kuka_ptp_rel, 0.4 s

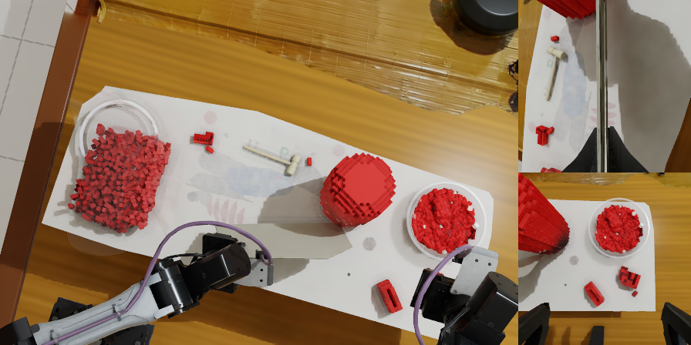R joints -13 74 92 -79 -7 -11, 274 -319 327, 49 1 -87, 0 -100 -1, 79. L joints -50 76 53 -35 -10 34, 237 40 166, 47 -30 -83, -88 -23 -42, 3. Camera 178 -11 1479, 16 4 -99, 28 -96 0

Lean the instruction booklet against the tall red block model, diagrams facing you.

R: GRIP(80.1)
L: PTP_REL {A1 10.03, A2 15.40, A3 17.48, A4 -12.87, A5 17.53, A6 5.69}
L: GRIP(0.0)
